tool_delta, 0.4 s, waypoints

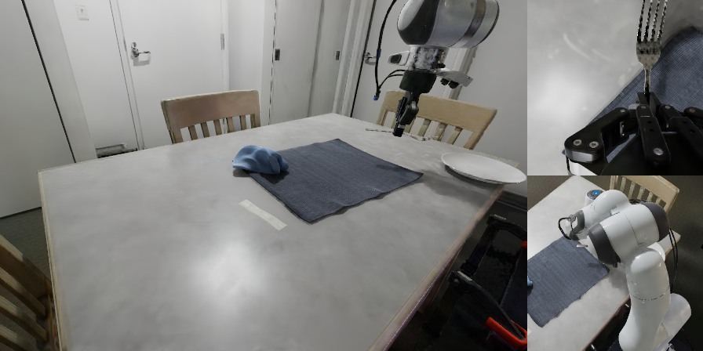R 402 212 712, -6 100 1, -29 -1 -96, 8. Camera 312, 2 47 88, 100 -5 0

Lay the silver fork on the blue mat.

R397473527502505550492
